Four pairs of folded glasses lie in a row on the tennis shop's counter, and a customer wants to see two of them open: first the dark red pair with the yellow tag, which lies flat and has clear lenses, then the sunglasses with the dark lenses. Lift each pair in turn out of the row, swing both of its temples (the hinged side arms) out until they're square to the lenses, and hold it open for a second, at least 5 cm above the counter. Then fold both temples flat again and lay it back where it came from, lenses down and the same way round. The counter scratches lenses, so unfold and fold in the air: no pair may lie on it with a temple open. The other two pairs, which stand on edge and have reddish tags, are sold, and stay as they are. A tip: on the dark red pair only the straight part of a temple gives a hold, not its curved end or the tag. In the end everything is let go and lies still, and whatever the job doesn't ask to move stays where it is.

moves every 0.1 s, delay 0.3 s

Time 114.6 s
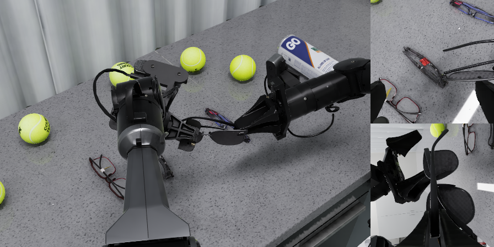C542 R523639408409522464519598511008 L486644412504580560595515474100

L496501510499499503500
L495501507499499503500
L494502504499500503500
L494502502499500503500
L494503501499500503500
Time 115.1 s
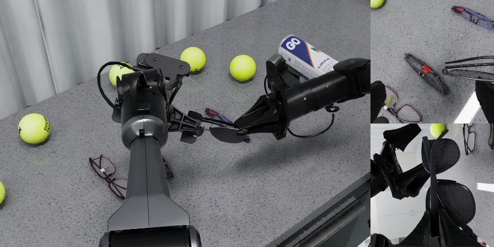C542 R523639408409522464519598511008 L487644416503579561596515475100

L494502501500500503500
L494502501500500503500
L494502501500500503500
L495502501
L497501501
L498500500
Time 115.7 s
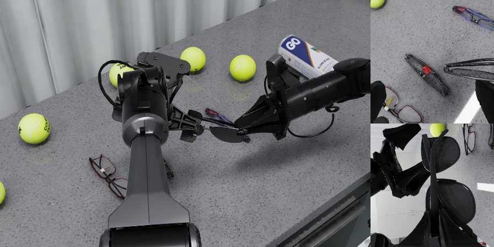C542 R523639408409522464519598511008 L487644416502580560596516475100

hold
hold
hold
hold
hold
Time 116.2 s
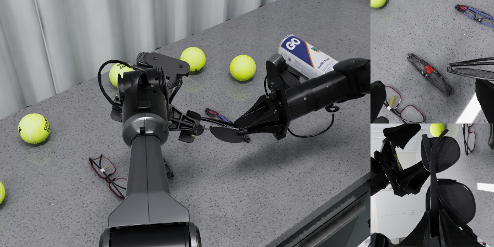C542 R523639408409522464519598511008 L486644417501580560595518475100

hold
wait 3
L495491493
L489484486502501500500
R495500508500502499493 L481481477
R490499516499504497493 L476482471502500500500
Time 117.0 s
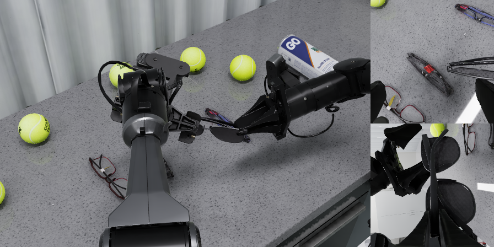C542 R523639408409522464519598511008 L486644417501580560595518475100

R486499523498506495493 L474485468
R490502519498505495493 L484492477
R488505524498507494493 L484493478
R484506530497510492493 L482493475498500498500
R480506537497513490493 L477491471498500497500
